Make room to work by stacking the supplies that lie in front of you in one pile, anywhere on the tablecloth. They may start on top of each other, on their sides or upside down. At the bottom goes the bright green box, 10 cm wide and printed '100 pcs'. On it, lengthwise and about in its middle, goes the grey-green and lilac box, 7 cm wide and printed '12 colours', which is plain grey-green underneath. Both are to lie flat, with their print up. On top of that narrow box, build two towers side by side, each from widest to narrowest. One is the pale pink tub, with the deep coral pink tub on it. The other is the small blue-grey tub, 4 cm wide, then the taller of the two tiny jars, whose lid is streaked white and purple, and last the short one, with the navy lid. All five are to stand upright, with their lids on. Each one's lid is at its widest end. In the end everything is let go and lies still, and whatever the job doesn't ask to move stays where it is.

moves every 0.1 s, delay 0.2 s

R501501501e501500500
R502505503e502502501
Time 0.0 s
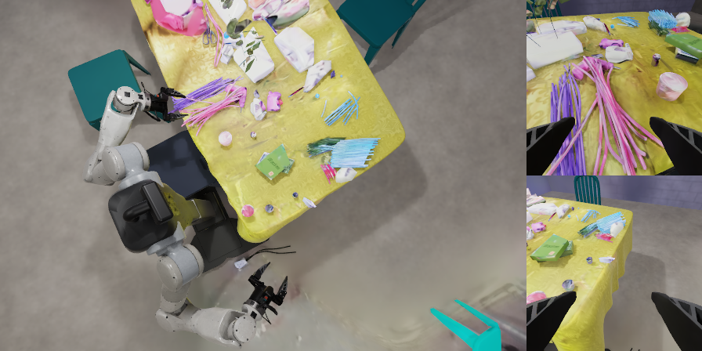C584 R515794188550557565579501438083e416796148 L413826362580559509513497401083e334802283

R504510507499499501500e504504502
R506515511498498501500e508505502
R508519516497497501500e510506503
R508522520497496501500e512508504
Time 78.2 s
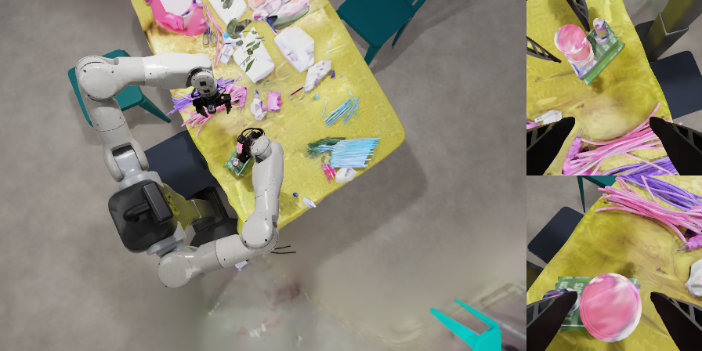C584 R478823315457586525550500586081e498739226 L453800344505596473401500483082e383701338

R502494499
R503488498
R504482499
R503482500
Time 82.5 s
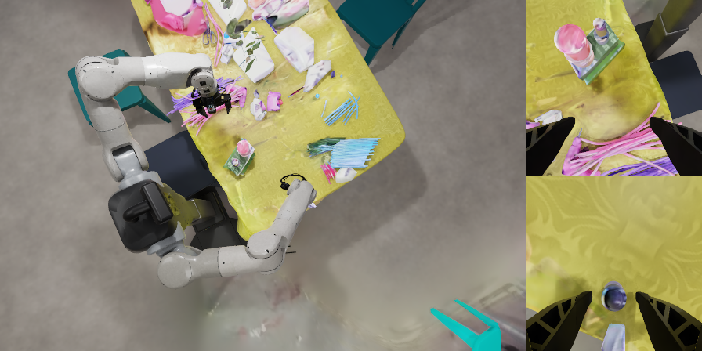C584 R540853262500600500551500586049e503740212 L453800344505596473401500483082e383701338

R498505500
R499503501500499501465
R499501501500500501465
R499501501500500500479
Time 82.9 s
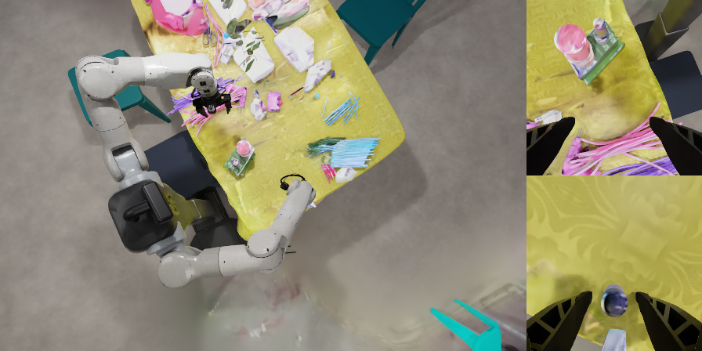C584 R540855262500600500551500586031e503741213 L453800344505596473401500483082e383701338

R498501501500500500489
R498501501500500500489
R498501501500499500489
R498496501
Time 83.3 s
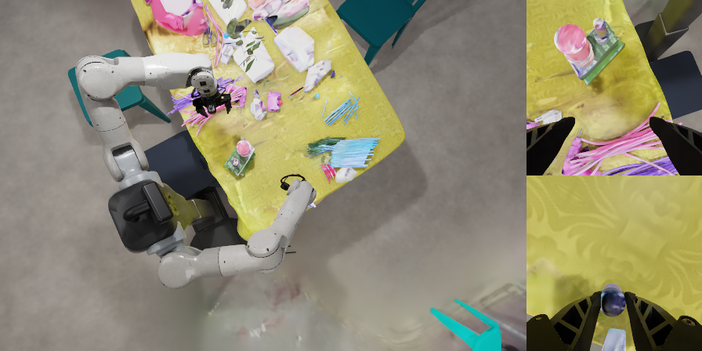C584 R540855262500600500551500586025e503741213 L453800344505596473401500483082e383701338

R498491501
R496485502
R493482504
R495488504
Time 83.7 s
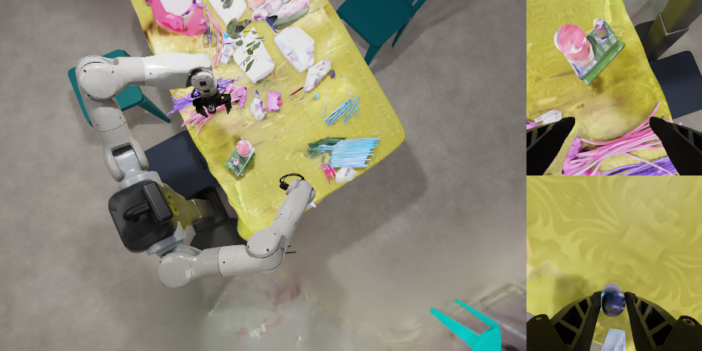C584 R538851263500600500550500587025e502739212 L453800344505596473401500483082e383701338

R500495501
hold
hold
hold
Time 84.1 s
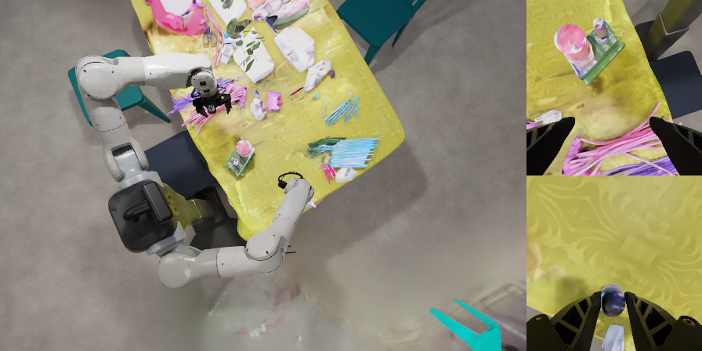C584 R537849263500600500550500587025e502736213 L453800344505596473401500483082e383701338

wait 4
R491497508500498501490e499499502
R467489528500491503490e498495508
R437476552500481504490e495491515
R412463565501474504490e492487520
R399454563502469502490e490484522
R398450551502467500490e489483522
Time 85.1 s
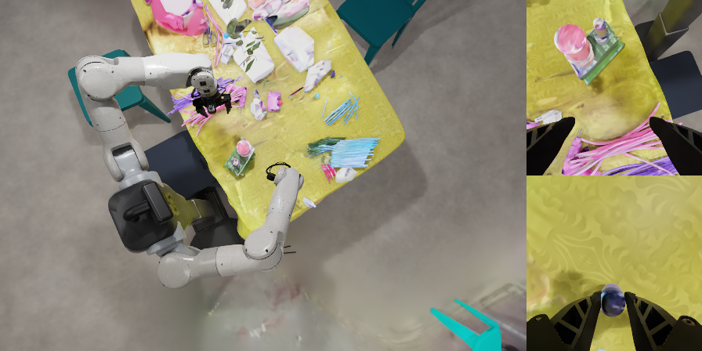C584 R510838282496600498524503597025e500733218 L453800344505596473401500483082e383701338

R407452536502470498490e489485520
R427460522503476496490e491488515
R455475511502484497490e494492509
R482490504501493499490e497497504
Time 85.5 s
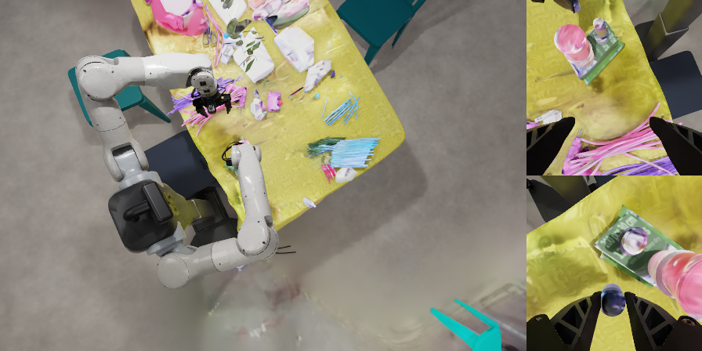C584 R476820295499600499487501599025e496728224 L453800344505596473401500483082e383701338

R496498502
hold
hold
hold
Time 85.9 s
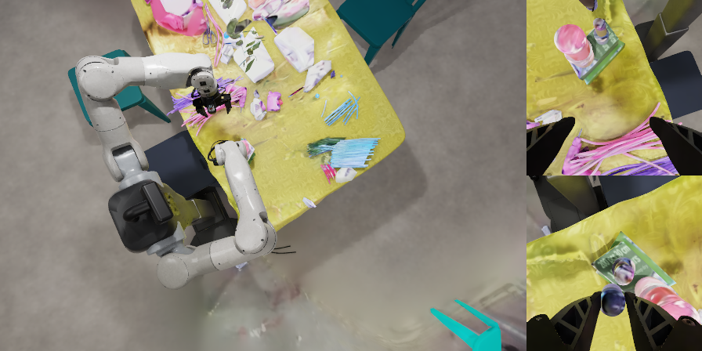C584 R473819295500600500483500599025e495727226 L453800344505596473401500483082e383701338

R496501504
R492503507
R490508508
R491511506
R494510504
R498510501
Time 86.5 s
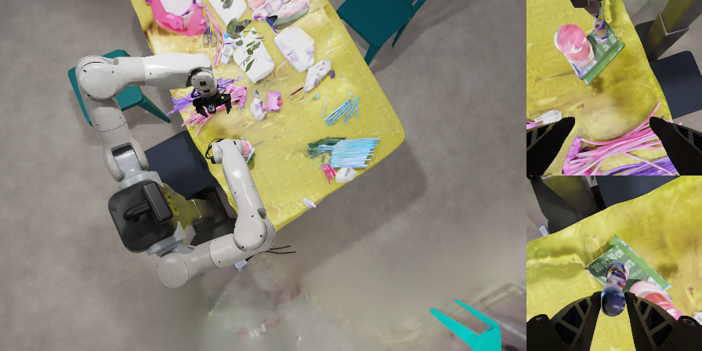C584 R470821298500600500483500599025e494728228 L453800344505596473401500483082e383701338

R499510500
R499509500
R499508500
R500506500
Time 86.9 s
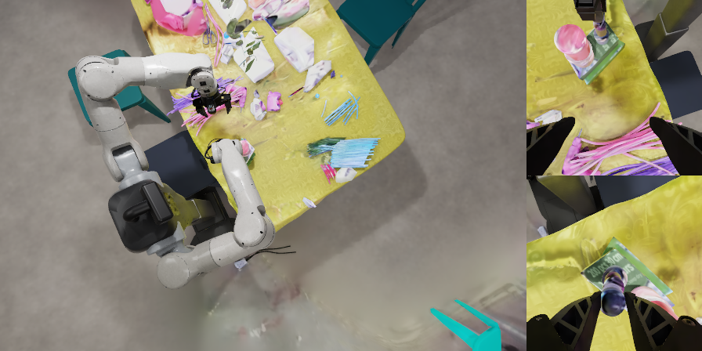C584 R470824298500600500483500599025e494730230 L453800344505596473401500483082e383701338

R500505500
R500503500500500500515
R499502500500500500515
R499501500500500500511
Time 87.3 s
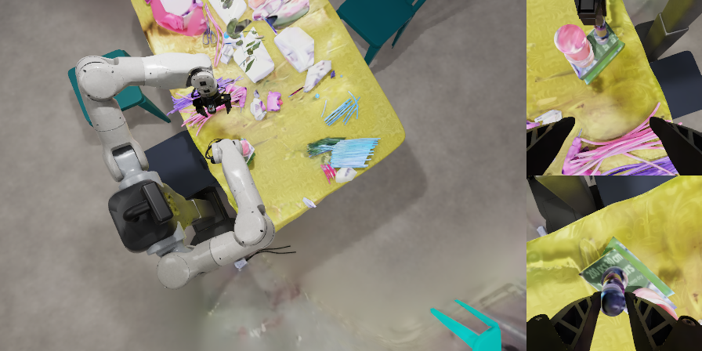C584 R470826298500600500483500599033e494730230 L453800344505596473401500483082e383701338

hold
hold
hold
hold
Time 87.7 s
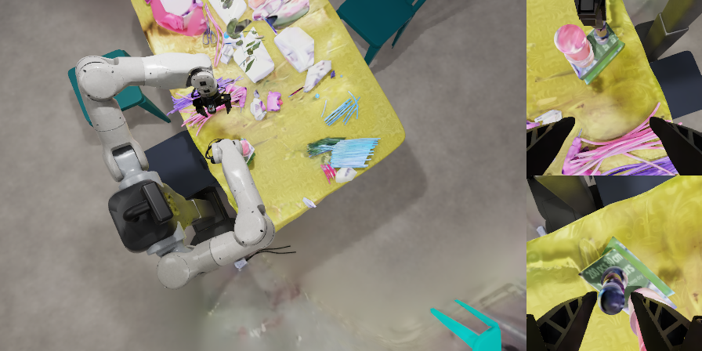C584 R470826298500600500483500599039e494730230 L453800344505596473401500483082e383701338

R500495500
R500489500
R500484500
R501483500
R502480494
R502477487
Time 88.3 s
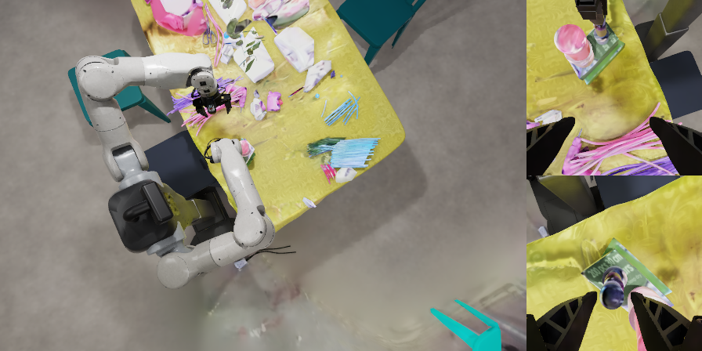C584 R470821298500600500483500599039e495727227 L453800344505596473401500483082e383701338

R503474476
R504473468
R504472464
R504473462
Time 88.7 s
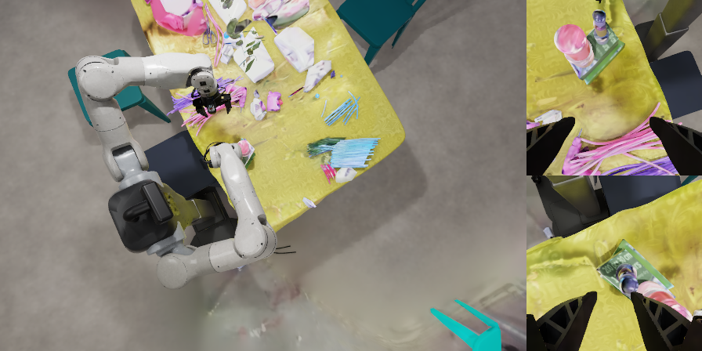C584 R471812289500600500483500599039e496723219 L453800344505596473401500483082e383701338

R503476466
R502479471e494481467
R502484479e492482476
R504488484
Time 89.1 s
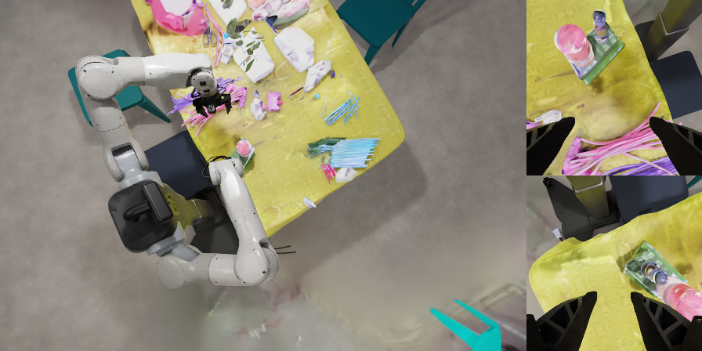C584 R472802274500600500483500599039e496717204 L453800344505596473401500483082e383701338

R502494492
R501497497
R500499499
hold
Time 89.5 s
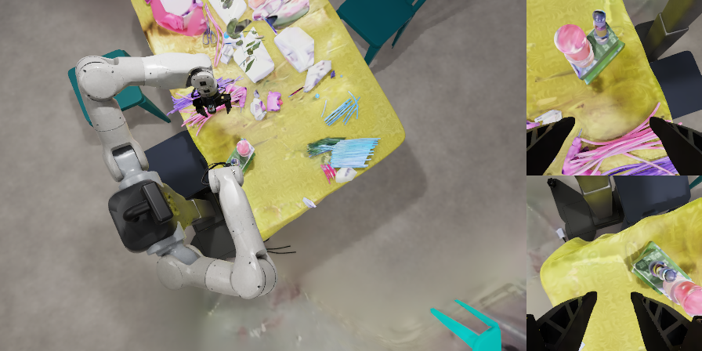C584 R472800271500600500483500599039e495714199 L453800344505596473401500483082e383701338

hold
hold
hold
hold
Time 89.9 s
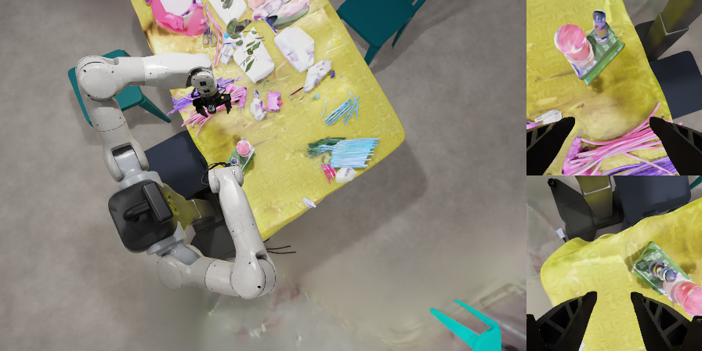C584 R472800271500600500483500599039e495714199 L453800344505596473401500483082e383701338

hold
hold
hold
hold
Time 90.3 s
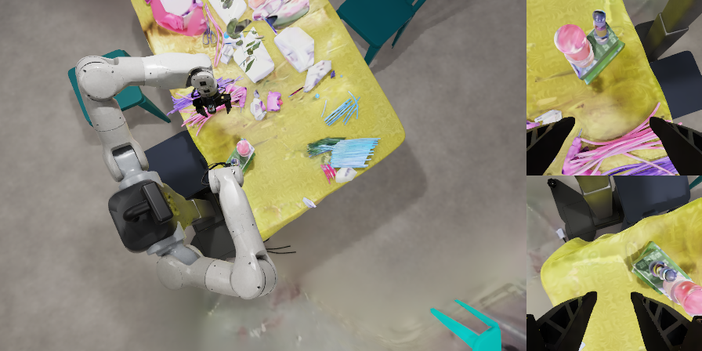C584 R472800271500600500483500599039e495713199 L453800344505596473401500483082e383701338

hold
hold
hold
hold
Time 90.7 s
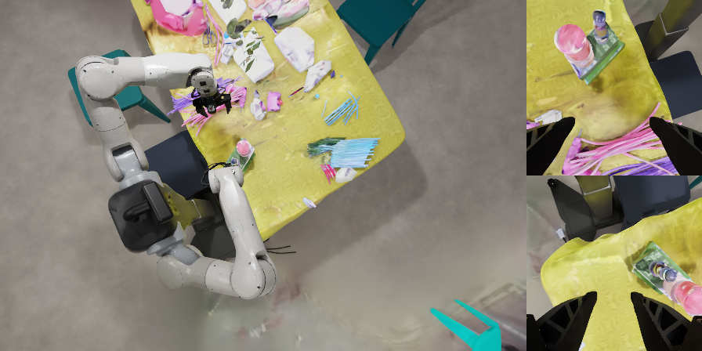C584 R472800271500600500483500599039e495713199 L453800344505596473401500483082e383701338

done
